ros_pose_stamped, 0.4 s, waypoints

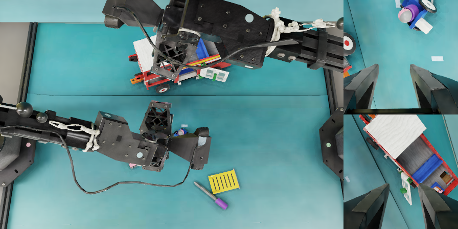R 159 12 284, 36 14 -92, 89 -36 29, 30. L 36 40 83, 42 -12 -90, -89 13 -43, 33. Camera -149 8 809, 29 1 -96, 0 -100 -1
right_pose: {position: {x: 0.1586, y: 0.0118, z: 0.2835}, orientation: {x: 0.801, y: 0.565, z: 0.193, w: 0.048}}
right_gripper: {position: 0.0299}
left_pose: {position: {x: 0.0362, y: 0.0395, z: 0.0828}, orientation: {x: -0.633, y: 0.741, z: -0.185, w: 0.124}}
left_gripper: {position: 0.0333}

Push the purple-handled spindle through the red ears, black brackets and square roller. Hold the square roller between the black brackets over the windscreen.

right_pose: {position: {x: 0.0258, y: -0.0290, z: 0.2748}, orientation: {x: 0.859, y: 0.389, z: 0.334, w: 0.002}}
right_gripper: {position: 0.0304}
left_pose: {position: {x: -0.0002, y: 0.0827, z: 0.0695}, orientation: {x: -0.457, y: 0.882, z: -0.078, w: 0.089}}
left_gripper: {position: 0.0344}
